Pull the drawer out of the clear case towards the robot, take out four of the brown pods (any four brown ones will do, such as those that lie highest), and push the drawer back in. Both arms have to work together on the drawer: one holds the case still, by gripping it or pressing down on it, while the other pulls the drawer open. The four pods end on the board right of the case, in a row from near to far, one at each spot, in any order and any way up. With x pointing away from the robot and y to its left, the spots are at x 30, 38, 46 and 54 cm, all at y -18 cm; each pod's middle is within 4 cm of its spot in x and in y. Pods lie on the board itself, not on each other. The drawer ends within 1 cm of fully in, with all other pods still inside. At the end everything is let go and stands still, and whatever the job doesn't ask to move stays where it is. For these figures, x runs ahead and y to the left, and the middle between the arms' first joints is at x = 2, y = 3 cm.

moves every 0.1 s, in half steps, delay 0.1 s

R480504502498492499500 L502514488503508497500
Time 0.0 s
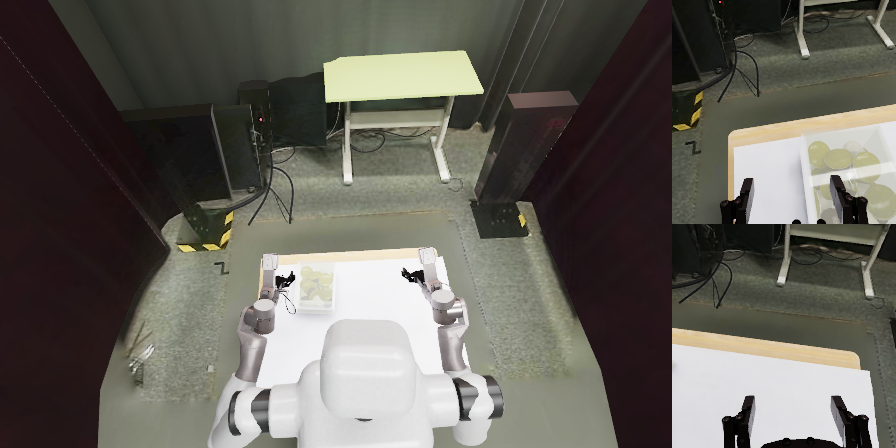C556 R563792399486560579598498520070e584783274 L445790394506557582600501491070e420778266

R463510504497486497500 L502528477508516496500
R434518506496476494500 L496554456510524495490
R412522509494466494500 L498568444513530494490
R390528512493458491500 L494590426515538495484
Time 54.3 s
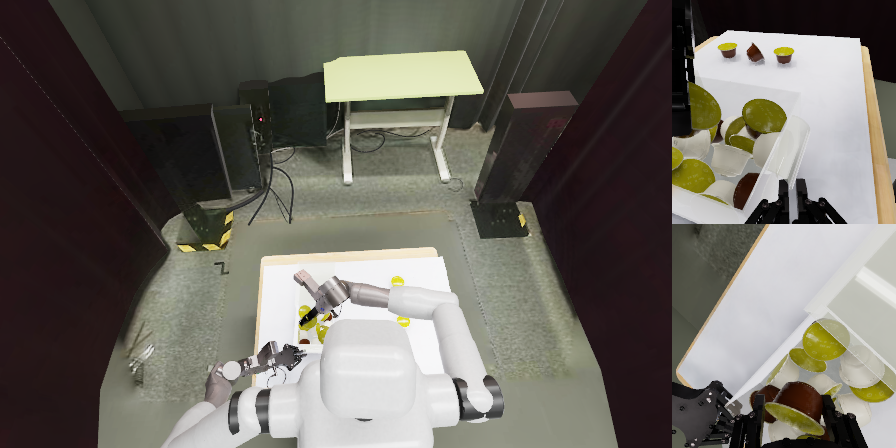C556 R467822360460592497570533563052e569748343 L466837336589534530532500405007e399760256

R492478504
R496490501
R496492501
R494492500
R494492500
R496492501
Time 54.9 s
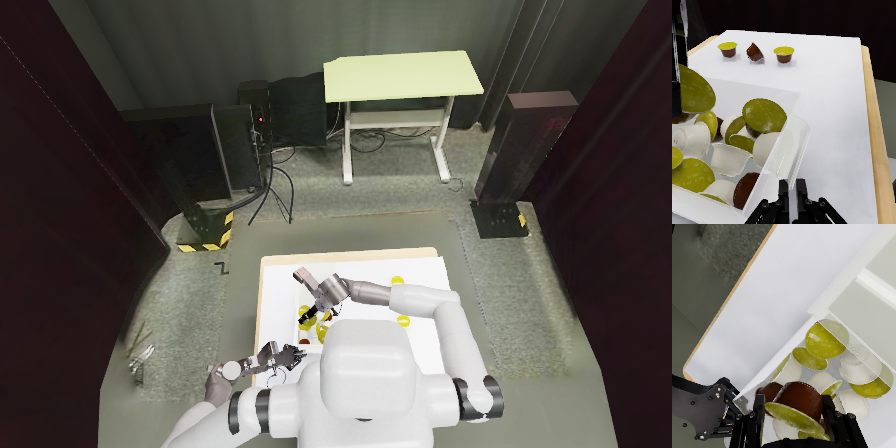C556 R466819361459591498570533563052e570747343 L466837336589534530532500405007e399760256

R496494499
hold
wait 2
R522500499
R546500497504498501500
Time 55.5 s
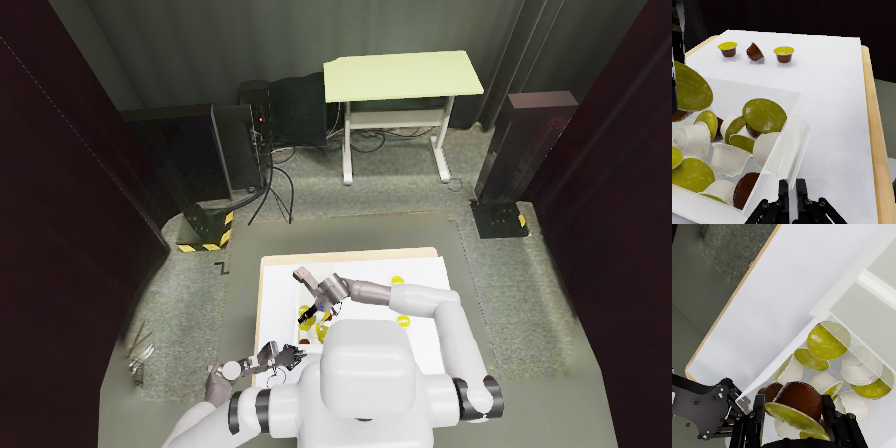C556 R466818361459591498570533563052e570747344 L466837336589534530532500405007e399760256

R585502500508498503500
R608504496509498503500
R632506493509498503500
R642506489509496503500e639494437
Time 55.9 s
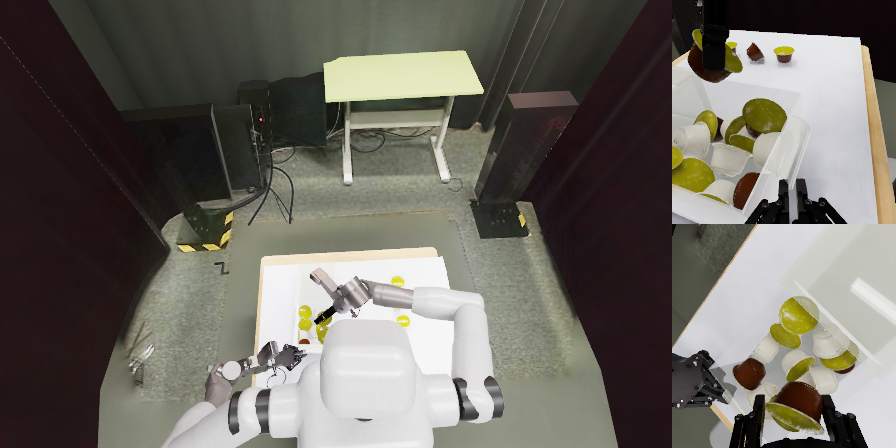C556 R480817360456590502568532566052e586746341 L466837336589534530532500405007e399760256

R650508489512498502500e639488420
R649508487511498504500
R646520482513496505500
R648532478515496505500
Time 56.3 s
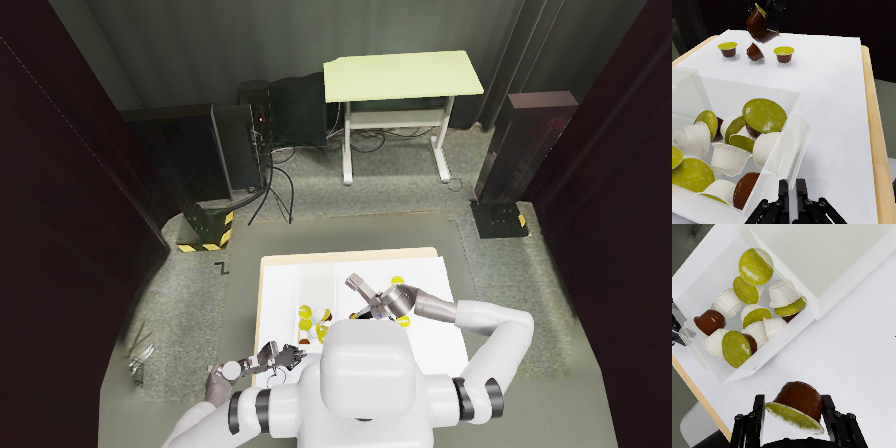C556 R512818359452587509563527573052e616741325 L466837336589534530532500405007e399760256

R640552463515494505500
R638566458518494504500
R631574449517494506500e549462403
R631576449517496506500e536466417
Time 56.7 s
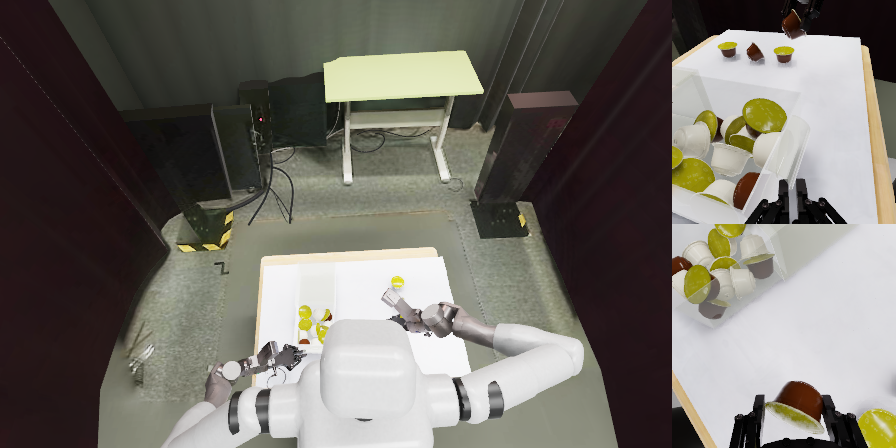C556 R535825355446582518558520579052e632732307 L466837336589534530532500405007e399760256

R606586457512498502500
R580592465508498501500
R542582477
R521574482
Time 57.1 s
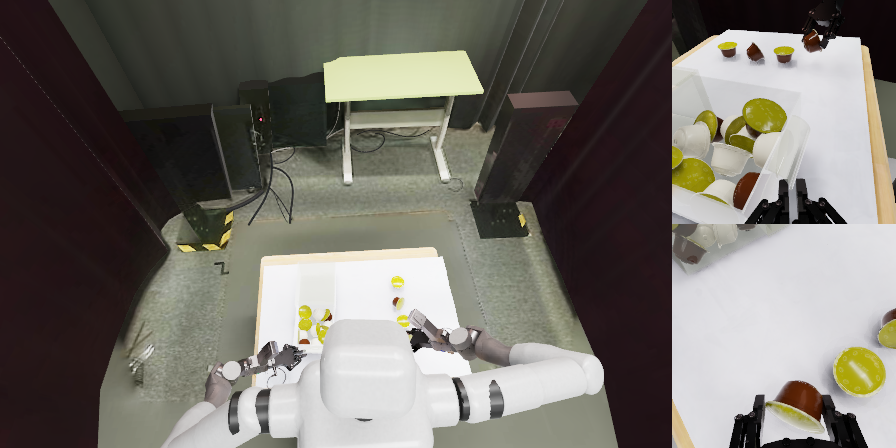C556 R556842348442577527554512583052e636730297 L466837336589534530532500405007e399760256

R503538492498498499515
R504516495498498499515
R503504499500500500511
hold
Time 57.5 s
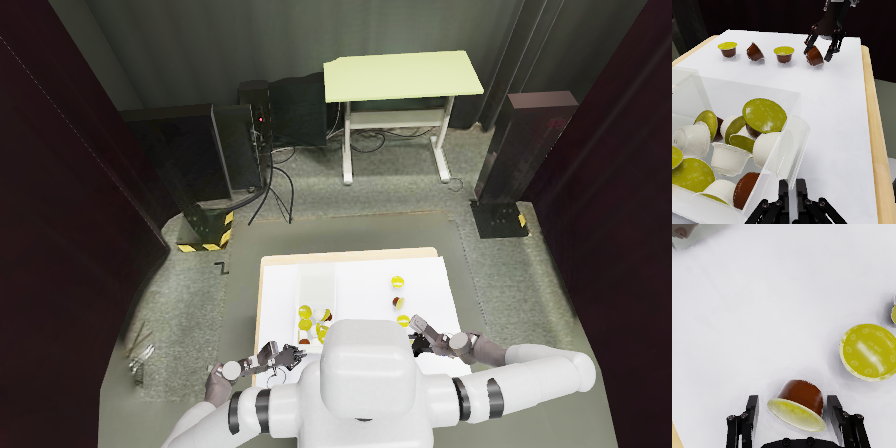C556 R558849347442577526554513583064e634734298 L466837336589534530532500405007e399760256

hold
R501502496
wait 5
R512480496
R525458490
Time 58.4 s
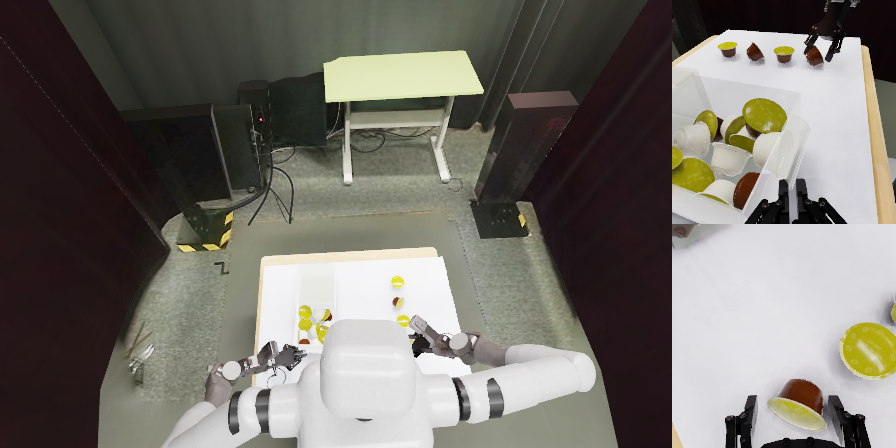C556 R558848346442577526554513583066e635733298 L466837336589534530532500405007e399760256

R509436505503494497500
R485422524503488497500
R439418553507482498500
R413430571508476496500
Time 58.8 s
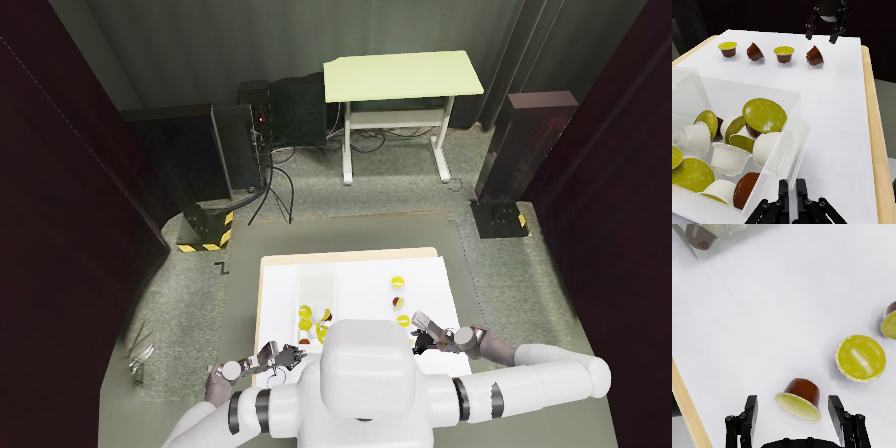C556 R558837347442579522549512587066e637727296 L466837336589534530532500405007e399760256

R392430578509472499500
R395432582509474499500
R394442579507476498500
R397452580507478498500
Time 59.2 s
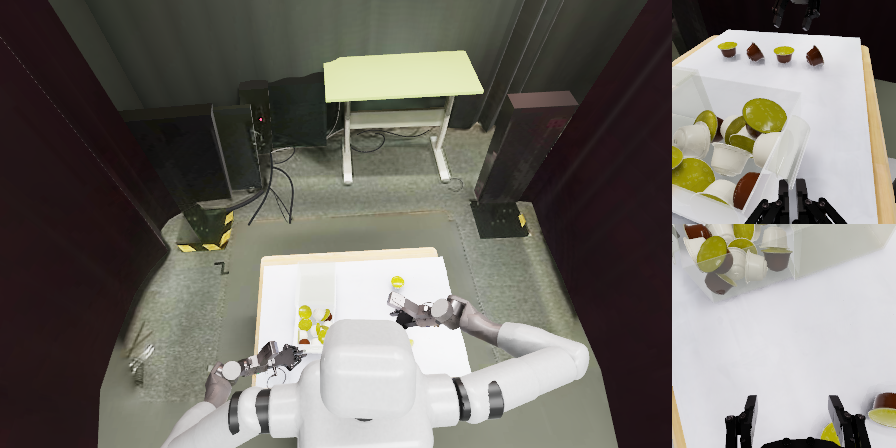C556 R538825360441580514532508594066e631733307 L466837336589534530532500405007e399760256

R396466578507482498500e436548579
R399476577507484498500e427546576
R399488568504488501500
R404496568503490499500
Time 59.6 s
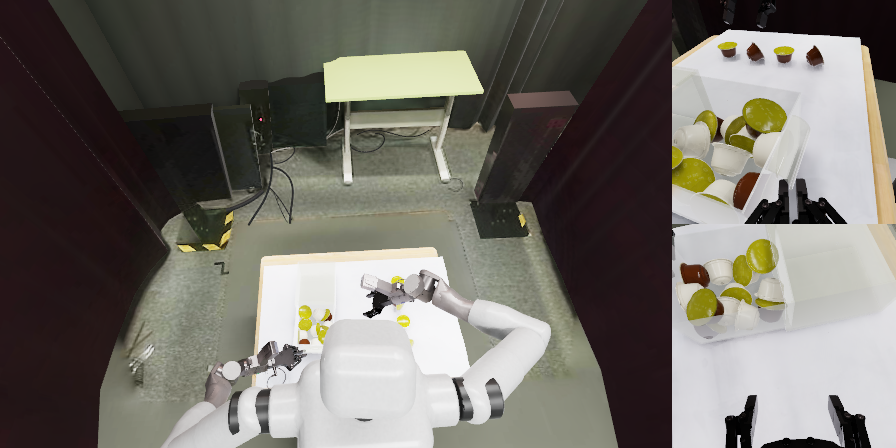C556 R518820375441580509520504598066e618741323 L466837336589534530532500405007e399760256

R406500569503490499500
R406500567503488499500
R406502567503488497500
R406500569503490497500
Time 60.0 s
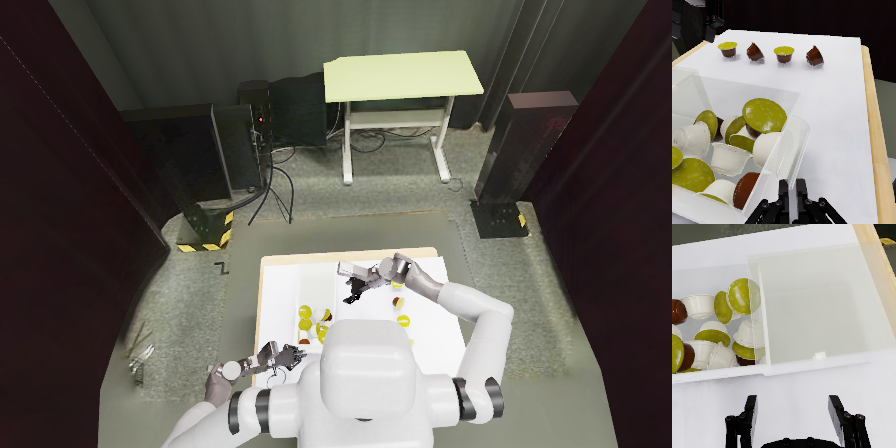C556 R499821388442581505512502599066e599744336 L466837336589534530532500405007e399760256

R410500564503490499500
R417500560503490499500e382500528
R437500548503494499500e400498518
R447498536500498500500
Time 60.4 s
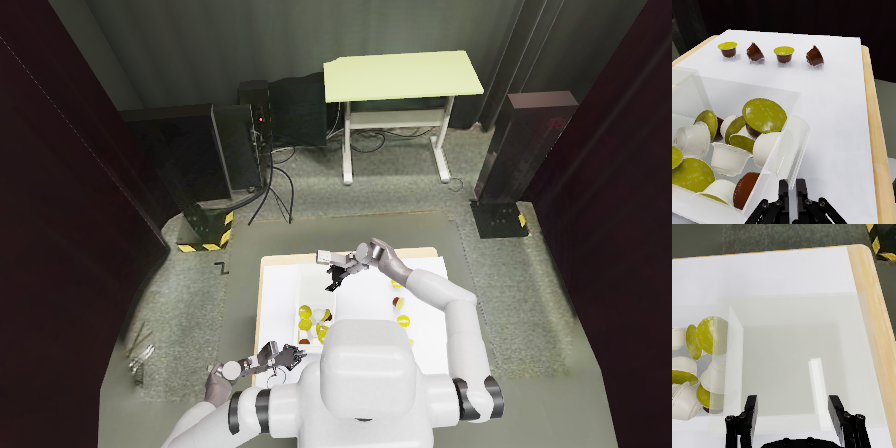C556 R482822400443582502504500600066e577744344 L466837336589534530532500405007e399760256

R476512521
R493524508
R504528501
R501524498
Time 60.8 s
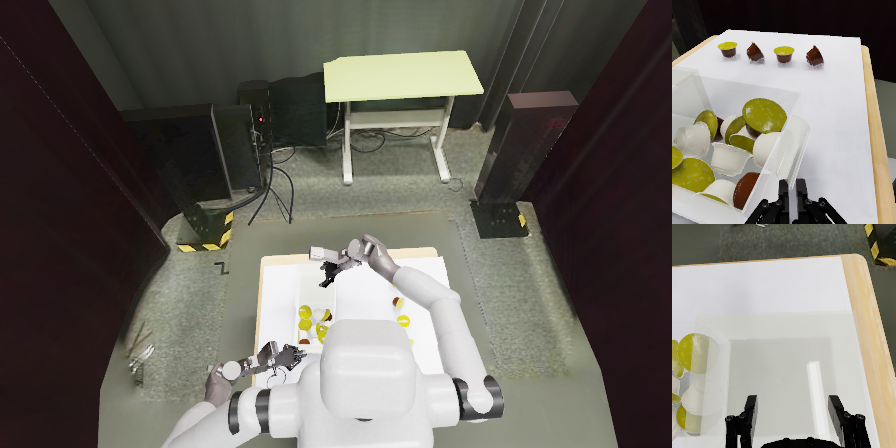C556 R477824404443582502503500600066e566744345 L466837336589534530532500405007e399760256

R498516499
R499514497
R501512498
R501510496
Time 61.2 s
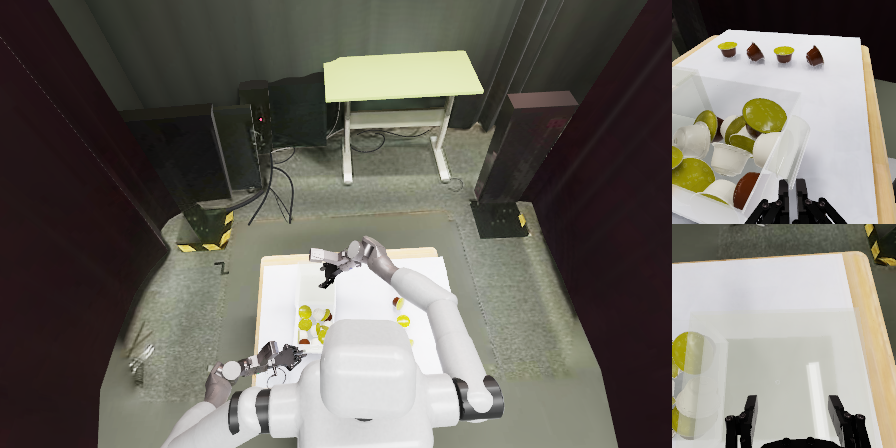C556 R477826404442581502503500600066e565745345 L466837336589534530532500405007e399760256

R504510495
R505510493
R505510493
R504510495
R504510495
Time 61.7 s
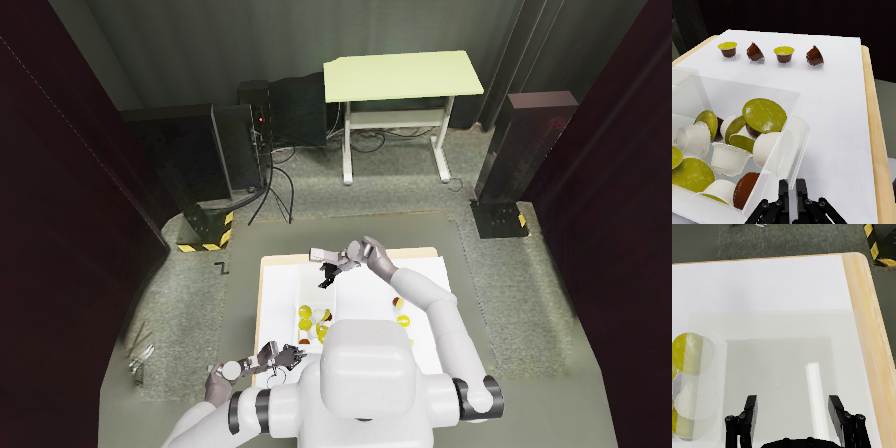C556 R477826404442581502503500600066e564745345 L466837336589534530532500405007e399760256

R504510495
R504510495
R504510495
R504510495
R505510493
R505510493
R504510495 L500500517
R504510495 L501500532
R504510495 L502498547
R505510493 L502496554
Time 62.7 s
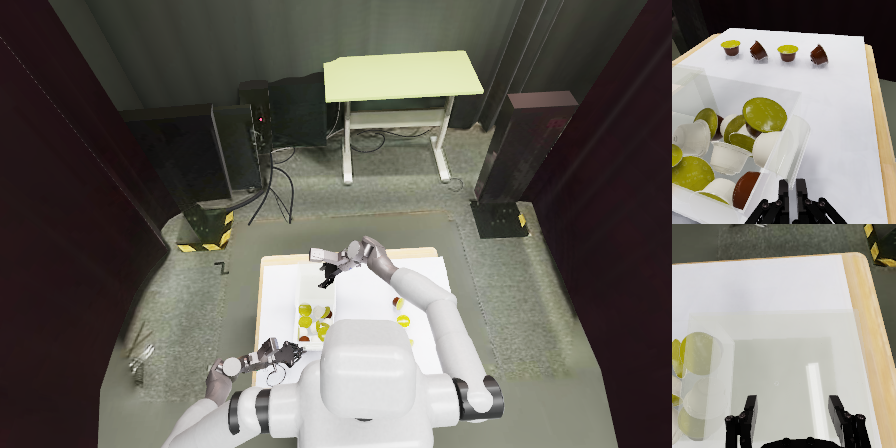C556 R477826404442581502503500600066e564745345 L466838339589535530532500405007e400762258

R505510493 L504496561503496497508
R504510495 L504496567504490495500
R504510495 L508498567503480491514
R505510493 L513498566507470487510
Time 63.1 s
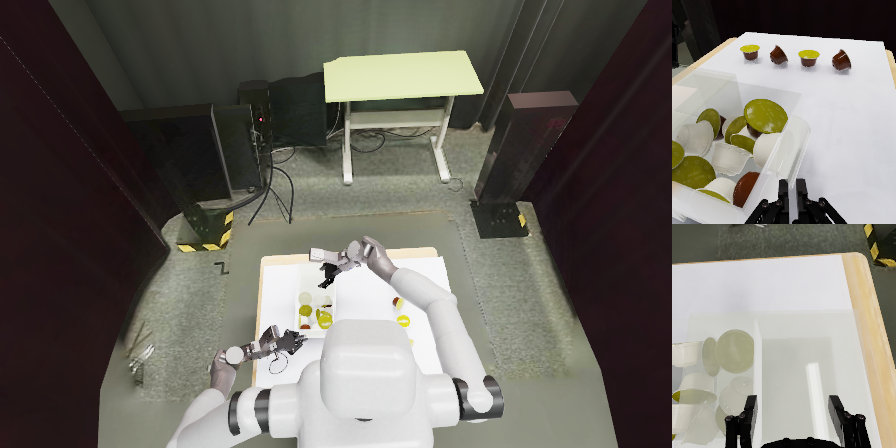C556 R477826404442581502503500600066e564745345 L466837351588532535537500407008e404766263

R505510493 L513502560507466487513
R504510495 L508502556506464489508
R504510495 L505502553505464491508
R505510493 L503500552505466491500
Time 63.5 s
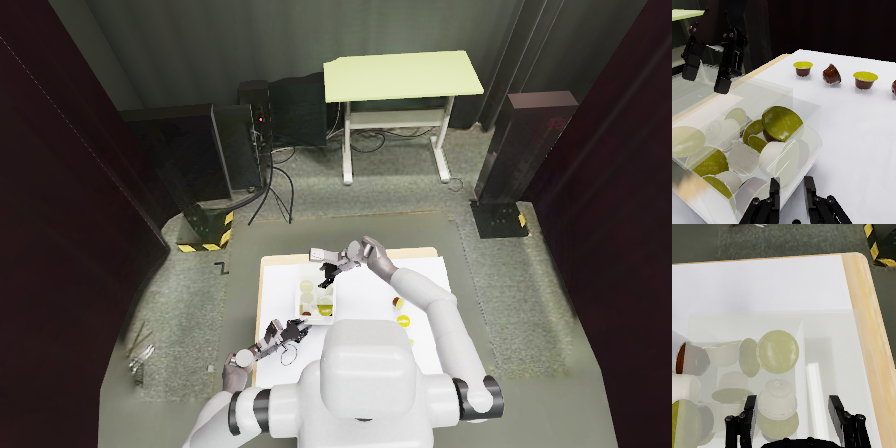C556 R477826404442581502503500600066e564745345 L468837365578523558559501420022e411772262

R505510493 L503500546505472493500
R505510493 L501502539504478495500
R505510493 L501502532501488498500
R505510493 L501500528500494500500
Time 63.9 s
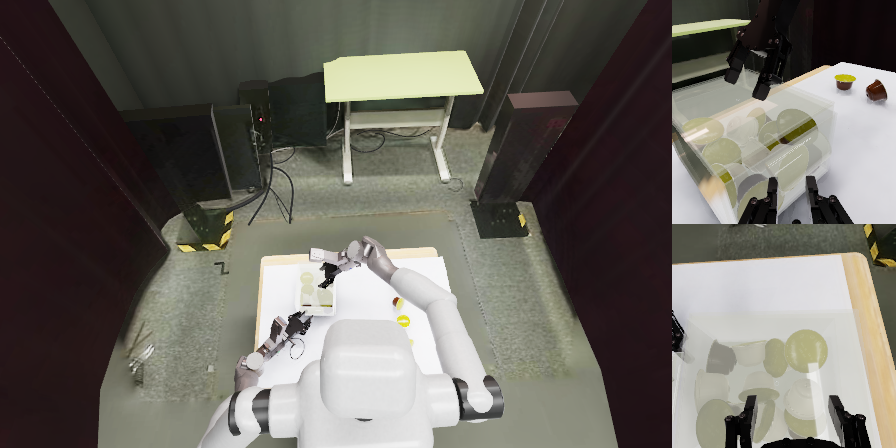C556 R477826404442581502503499600066e564745345 L468837373567518572573500432025e417776261

R505510493 L498498529502494501500
R505510493 L501500528500494500500
R506510494 L500500517
R506510494 L500500506
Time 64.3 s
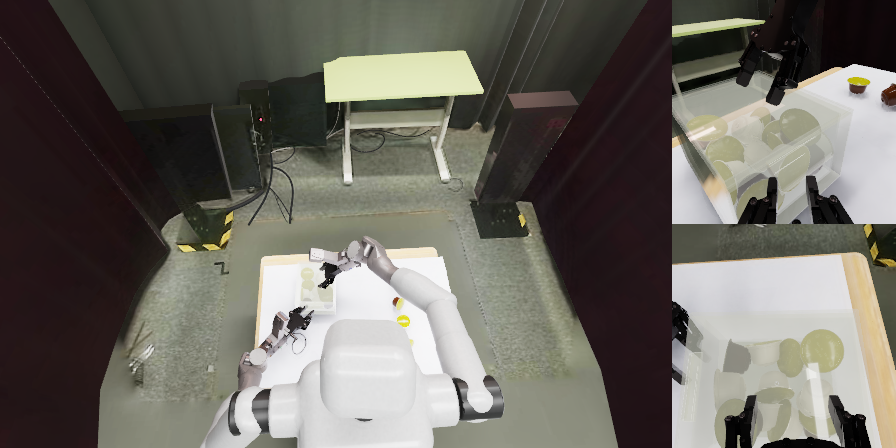C556 R477826404442581502503499600066e564745345 L468837378565518574576500434026e419777263

R505510493
R504510495
R504510495
R506510496
R506510496
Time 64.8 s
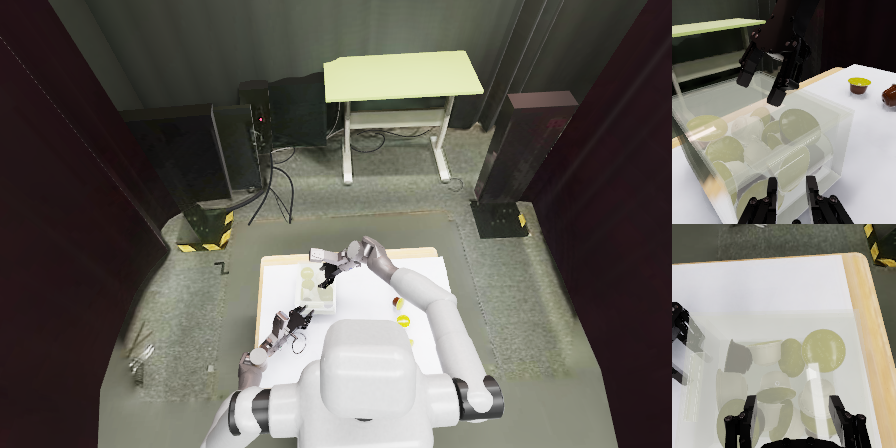C556 R477826404442581502503500600067e565745345 L468837378565518574576500435026e419777263

R504510495
R504510495
R506510496
R506510496
R504510495
R504510495
R503486497 L489496488
R500462500 L480494474
R515444505 L469492462500500500507
R531434509 L469490455500500500507
R554440510 L468484459499502502519
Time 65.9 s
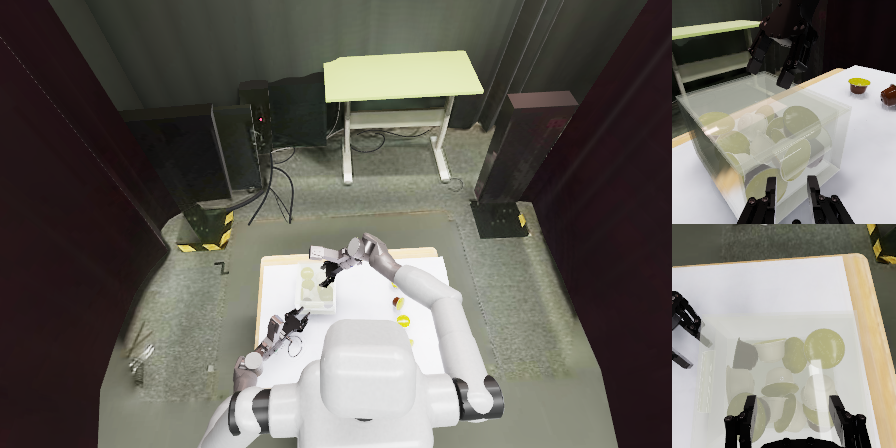C556 R479820403443582501503501600067e569742346 L463835374564517575576500436030e416775259

R560444511 L470482464499502502516
R552454510 L469480468500502500524
R539462510 L471480467500502500517
R518476504 L474484472499500502518
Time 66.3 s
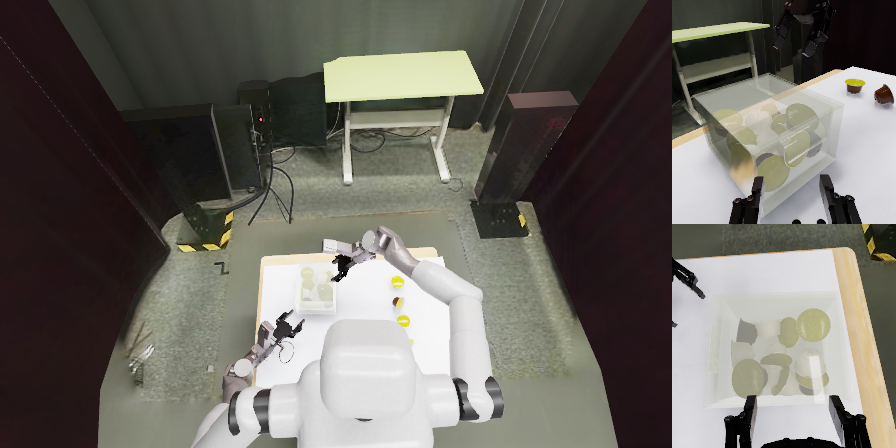C556 R490812404443582501503501600067e581739346 L456831368564517575576500435056e411770254

R504486506 L481488476498500499511
R497490503 L491494484498502499506
R497490503 L499500491
R497492503 L504500495
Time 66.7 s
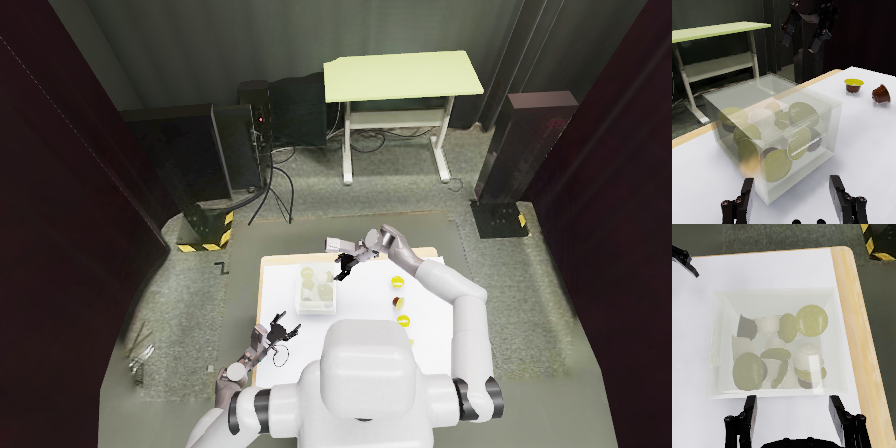C556 R492810405443582501503501600067e583738346 L453829365564517575576500436069e408767251

R497492503 L503500497
R497494501 L503500497
R497496501 L501502496
L501502496
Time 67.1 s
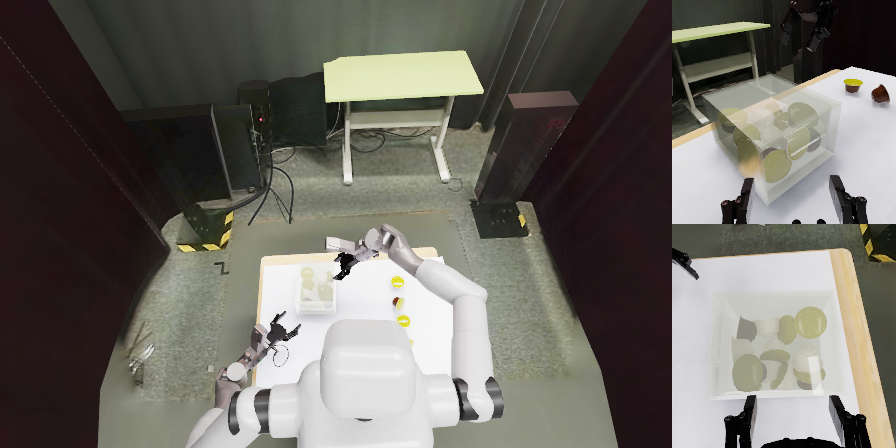C556 R492810405443582501503500600067e583738346 L453828365564517575576500435069e408767251

hold
hold
hold
hold
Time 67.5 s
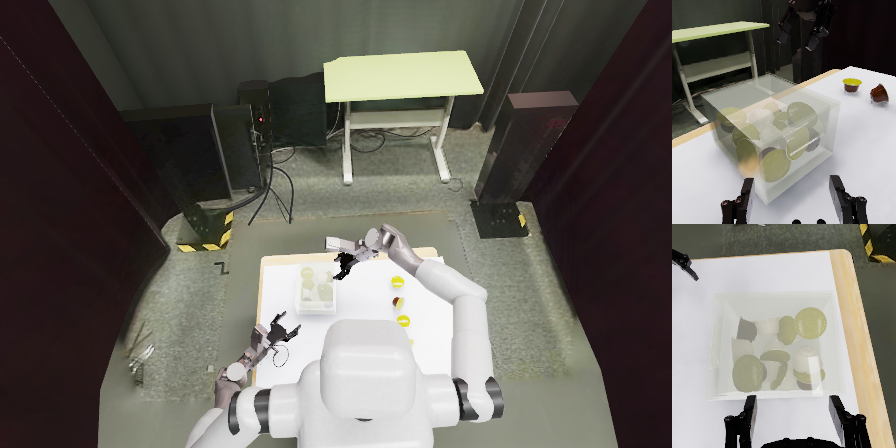C556 R492809405443582501503500600067e583738346 L453829364564517575576500435069e408767251

hold
hold
hold
hold
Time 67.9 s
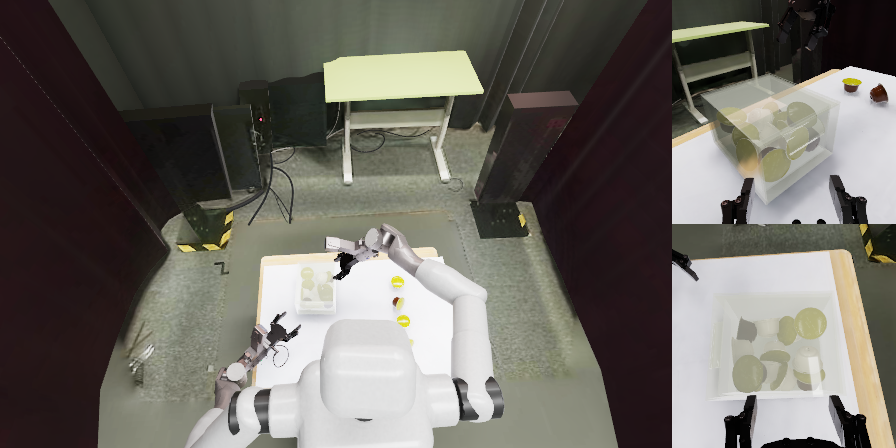C556 R492809405443582501503500600067e583738346 L453829364564517575576500435069e408767251

hold
hold
hold
hold
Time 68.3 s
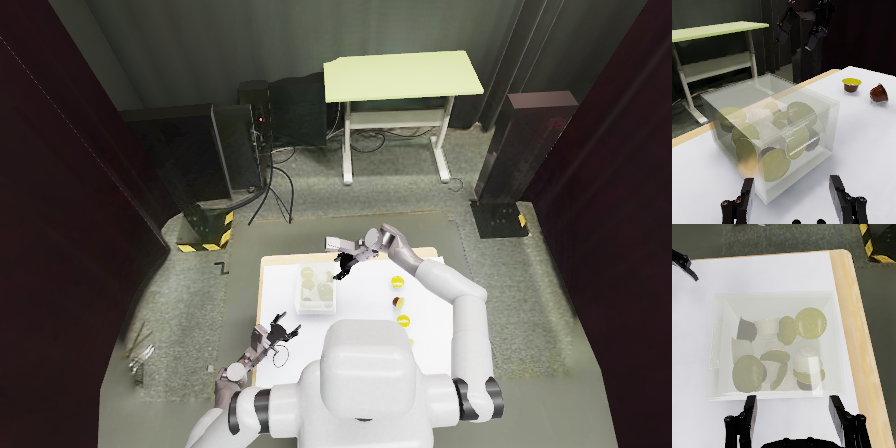C556 R492809405443582501503500600067e583738346 L453829364564517575576500435069e408767251

done
